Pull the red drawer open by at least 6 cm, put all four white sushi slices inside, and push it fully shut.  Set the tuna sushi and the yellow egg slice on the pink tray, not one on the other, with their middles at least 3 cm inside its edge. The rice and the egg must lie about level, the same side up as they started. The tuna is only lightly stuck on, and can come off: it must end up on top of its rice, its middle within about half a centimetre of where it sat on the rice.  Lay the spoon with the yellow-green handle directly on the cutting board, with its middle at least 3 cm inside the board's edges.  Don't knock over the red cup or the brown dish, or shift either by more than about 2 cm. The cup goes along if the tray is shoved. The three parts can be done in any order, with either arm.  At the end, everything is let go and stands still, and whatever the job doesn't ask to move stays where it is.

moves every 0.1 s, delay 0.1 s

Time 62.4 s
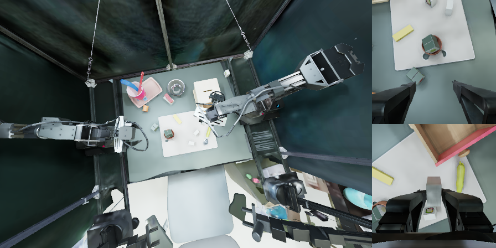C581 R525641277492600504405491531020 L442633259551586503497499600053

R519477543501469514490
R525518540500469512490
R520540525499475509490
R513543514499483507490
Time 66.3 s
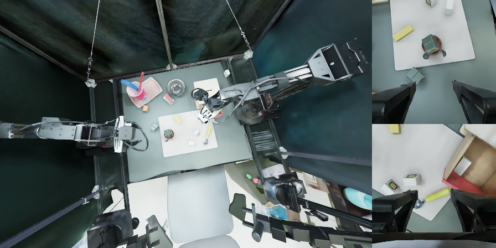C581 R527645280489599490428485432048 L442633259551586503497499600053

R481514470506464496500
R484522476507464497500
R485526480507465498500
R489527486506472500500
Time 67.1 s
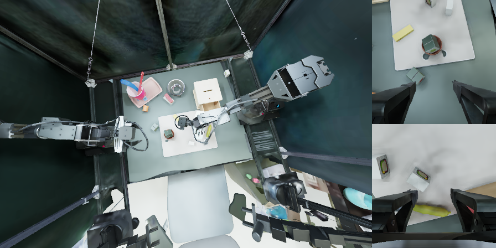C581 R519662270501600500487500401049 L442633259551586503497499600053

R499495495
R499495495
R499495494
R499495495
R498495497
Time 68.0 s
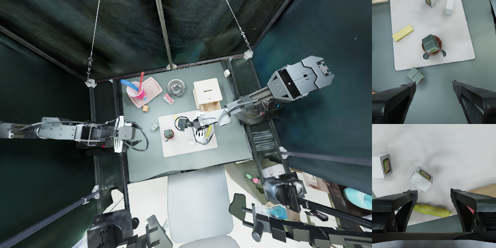C581 R519661269500600500488500401049 L442633259551586503497499600053

hold
hold
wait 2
R498491489500499500500
R497482477499497500500
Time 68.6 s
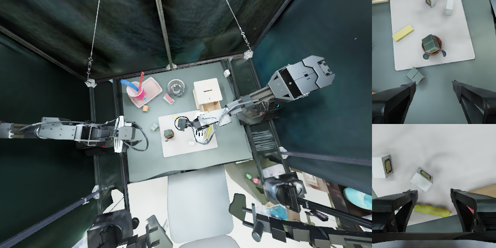C581 R519660269499600500488500401049 L442633259551586503497499600053

R488490461500498499500
R479502451
R478517454
R480525461500500498500
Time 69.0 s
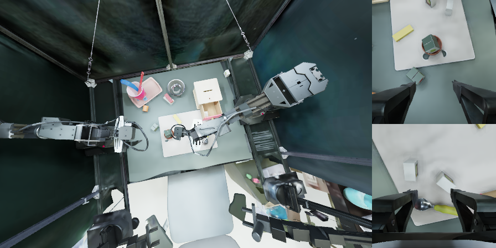C581 R513656256498600499489499401049 L442633259551586503497499600053

R486528476
R491529484
R496527493
R498524497
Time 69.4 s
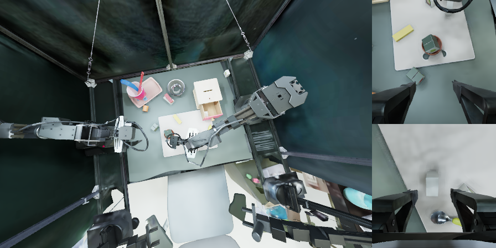C581 R508664247499600499489499401049 L442633259551586503497499600053

R500520499
R502519500
R504515501
R504511502
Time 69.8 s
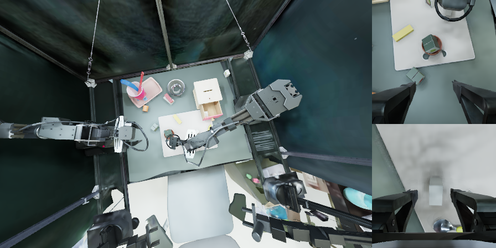C581 R507668246498600498489498401049 L442633259551586503497499600053

R505510502
R506510502
R505509502
R505509502
R504506501
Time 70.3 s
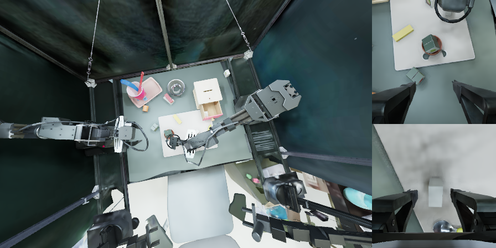C581 R507669246498600499489498401049 L442633259551586503497499600053

R503504501
R502503500
hold
hold
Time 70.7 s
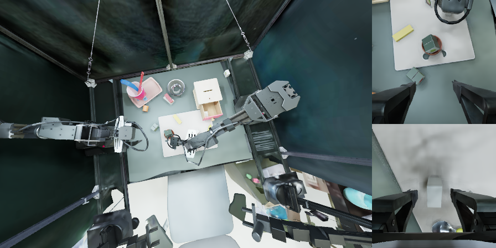C581 R508671247499600499489499401049 L442633259551586503497499600053

hold
hold
R500500500500501500460
R500500500500501500460
R500499500500500501473
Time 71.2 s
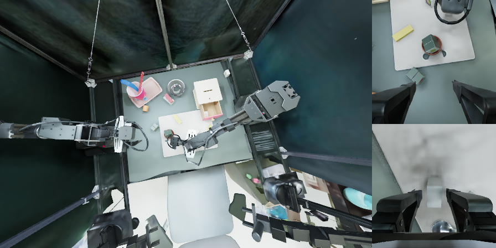C581 R508671247500600499489499401028 L442633259551586503497499600053

R500500500500500500488
R500500500500500500488
R500500499500500500488
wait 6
R498489499
R496477499
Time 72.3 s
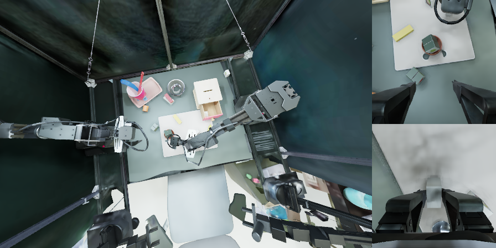C581 R508671247500600499489499401021 L442633259551586503497499600053

R498463505501505501490
R501453511501510502490
R511447528503521502490
R520446542505529501490
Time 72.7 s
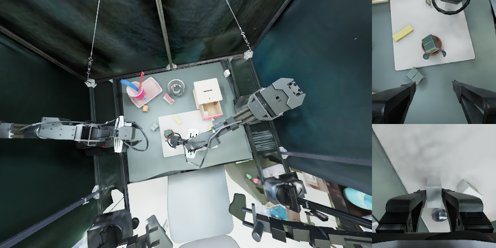C581 R511662248502600502480502402021 L442633259551586503497499600053

R528455554507535499490
R531462560507538498490
R533470561507540497490
R535474560507540496490
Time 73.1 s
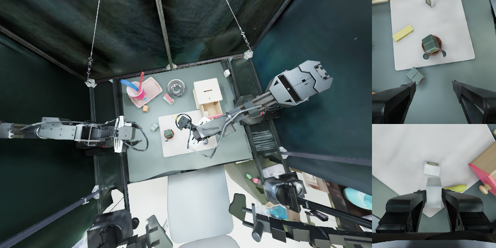C581 R520647264507599508442511419021 L442633259551586503497499600053

R537479560506539494490
R539483560505538493490
R540490556504534493490
R543495551503530493490
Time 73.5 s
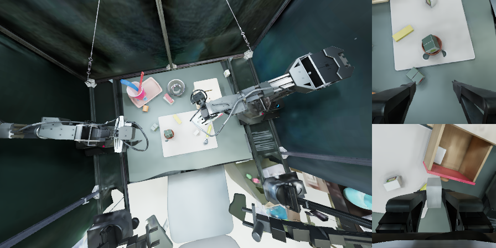C581 R531641280517598510415519451021 L442633259551586503497499600053

R533509536502522495490
R523520524501515496490
R512532513500508498490
R505537507500504499490
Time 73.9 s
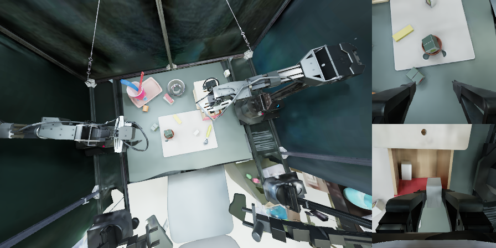C581 R543644294526596507406526477021 L442633259551586503497499600053

R502539505
R502539505
R502533505
R502527505
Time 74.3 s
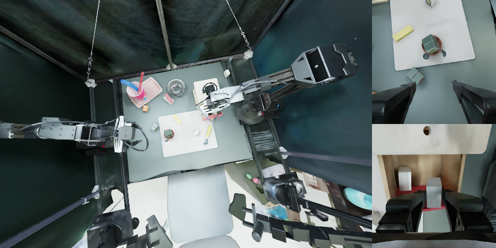C581 R544656294525597506406526478021 L442633259551586503497499600053

R502521505
R502517505
R503511506
R503507506
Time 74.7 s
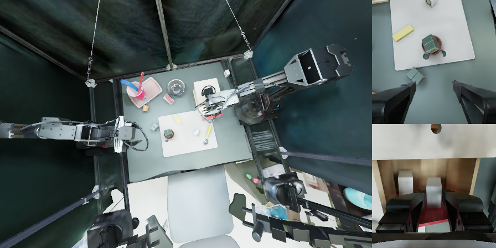C581 R544662294525597506406526478021 L442633259551586503497499600053

R502504506
R502503505
R503503506
R502502504
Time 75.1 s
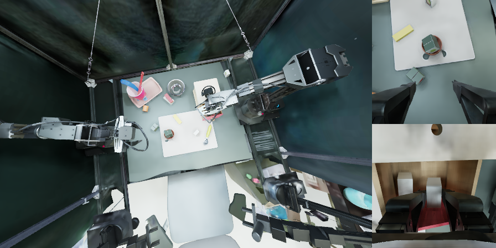C581 R544663294526597506406526479021 L442633259551586503497499600053

R501501502
hold
hold
hold
R500500500500500500514
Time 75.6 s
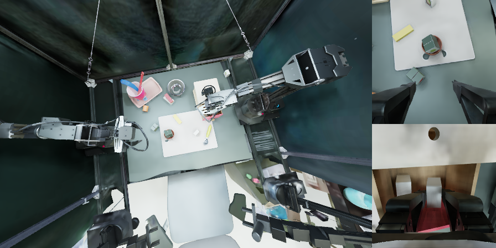C581 R544664295526596506406527480021 L442633259551586503497499600053

R501500500500500500514
R500500501500500500511
hold
hold
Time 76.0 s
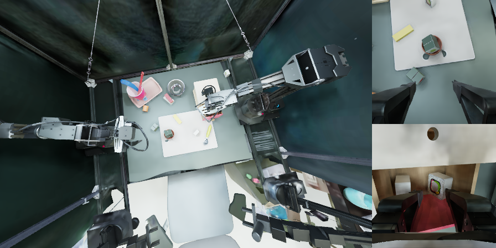C581 R544664295527596506406527480033 L442633259551586503497499600053

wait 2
R498482500
R496463500
R494450497
R495448494499501503500
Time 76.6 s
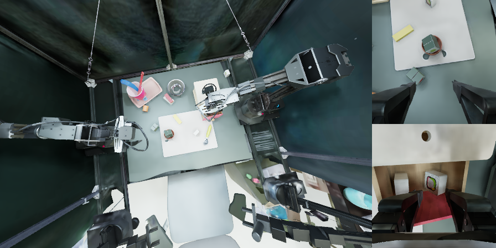C581 R545658295529596506406529481033 L442633259551586503497499600053

R486456480499511507500
R477464466499521510500
R471479456499528512517
R469491452500531512517
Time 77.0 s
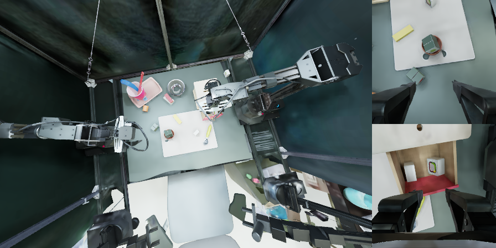C581 R540645290524597502403524499037 L442633259551586503497499600053

R468505454501533513509
R470515456502534512500
R473525464503533512500
R476533471503531511500
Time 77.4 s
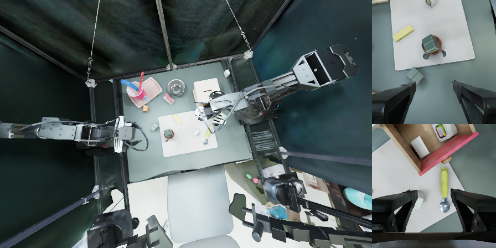C581 R529648276510599498410510543049 L442633259551586503497499600053

R485534483503523508500
R492531491503516505500
R498520495501508502500
R500509495
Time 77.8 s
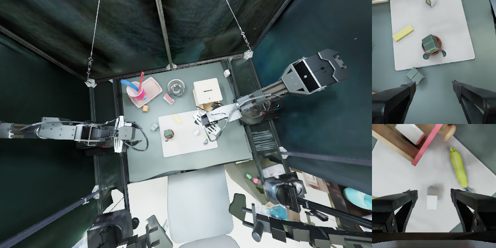C581 R524659272501600500427500568049 L442633259551586503497499600053

R500501495
R501500495
R502500496
R502500496
R502500496
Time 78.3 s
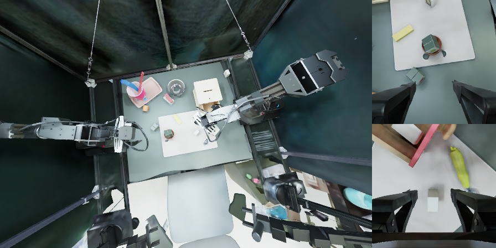C581 R524660271501600500428500569049 L442633259551586503497499600053

R501499497
R500499498
R499498499
hold
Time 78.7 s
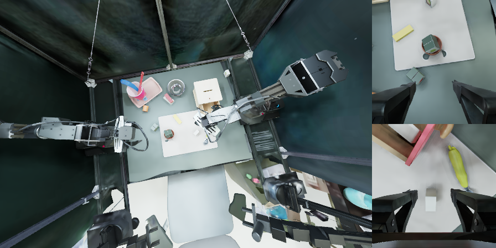C581 R524660270501600500427500569049 L442633259551586503497499600053

hold
R490503491
R479506482
R474512479
R475516482
R483517490
